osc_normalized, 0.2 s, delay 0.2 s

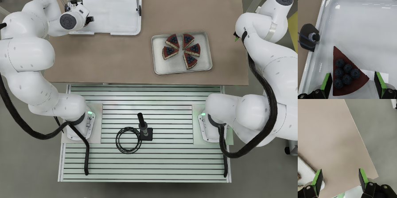R 366 -509 142, 0 0 -100, -46 -89 0, 74. L 557 396 28, 56 11 -82, 18 -98 -1, 87. Camera -168 -22 1148, 21 1 -98, 2 -100 0

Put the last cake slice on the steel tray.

[0.000, 0.000, 0.000, 0.000, 0.000, 0.000, -0.69, 0.001, -0.005, -0.003, 0.000, 0.000, 0.000, -0.93]
